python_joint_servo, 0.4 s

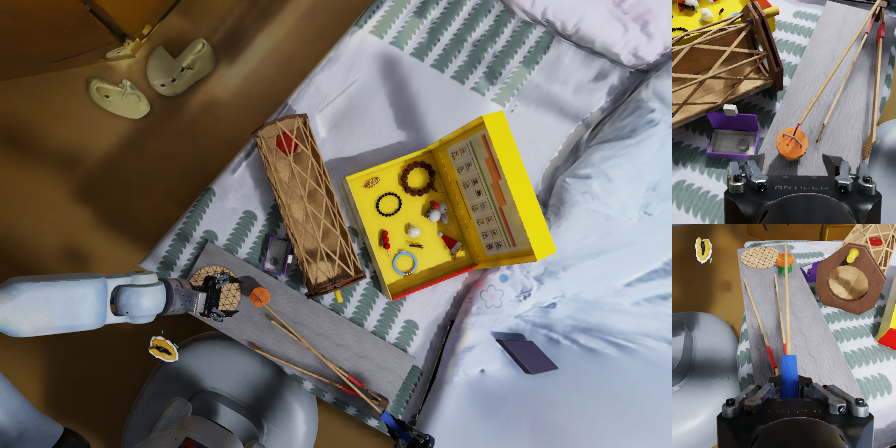R joints -125 19 82 104 35 2 -73, 288 -345 171, 14 69 -71, 98 -21 -1, 18. L joints -71 -35 124 -126 -82 23 9, 363 111 162, 18 -46 -87, -94 -35 0, 68. Camera 570 -40 1460, 5 3 -100, 49 -87 0
right.servo_j([-2.173, 0.329, 1.423, 1.809, 0.614, 0.035, -1.266])
right.gripper.move(0.018)
left.servo_j([-1.238, -0.616, 2.162, -2.194, -1.427, 0.401, 0.157])
left.gripper.move(0.068)

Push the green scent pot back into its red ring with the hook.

right.servo_j([-2.177, 0.364, 1.439, 1.811, 0.603, 0.035, -1.281])
right.gripper.move(0.000)
left.servo_j([-1.235, -0.614, 2.161, -2.203, -1.452, 0.408, 0.125])
left.gripper.move(0.070)
